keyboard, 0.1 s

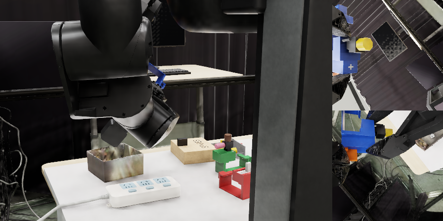R -114 71 1095, -39 73 56, -87 -49 3, 0. L -88 143 1090, -19 -15 97, -75 -61 -24, 60. Camera 400, 0 21 98, 100 0 0

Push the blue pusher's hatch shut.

R> d3 r9 w2 k1 L> d1 x41
